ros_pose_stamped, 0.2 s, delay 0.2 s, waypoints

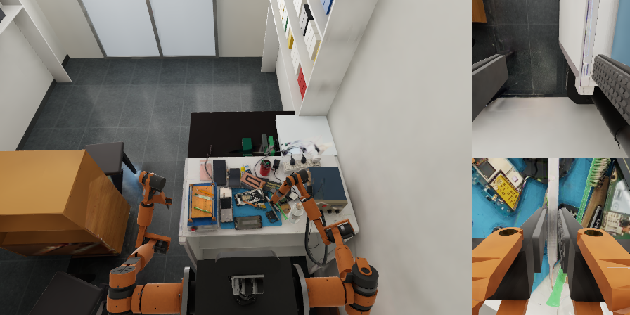R 519 -221 37, 10 10 -99, 61 -79 -2, 10. L 456 392 161, 1 0 -100, -1 -100 0, 72. Camera -88 42 1437, 55 -3 -83, -4 -100 2
right_pose: {position: {x: 0.5194, y: -0.2215, z: 0.0371}, orientation: {x: -0.945, y: -0.319, z: -0.062, w: 0.033}}
right_gripper: {position: 0.0101}
left_pose: {position: {x: 0.4559, y: 0.3920, z: 0.1609}, orientation: {x: -1.000, y: 0.005, z: -0.003, w: 0.001}}
left_gripper: {position: 0.0723}

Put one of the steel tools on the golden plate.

right_pose: {position: {x: 0.5220, y: -0.2085, z: 0.0444}, orientation: {x: -0.946, y: -0.316, z: -0.064, w: 0.028}}
right_gripper: {position: 0.0058}
left_pose: {position: {x: 0.4563, y: 0.3921, z: 0.1614}, orientation: {x: -1.000, y: 0.005, z: -0.003, w: 0.001}}
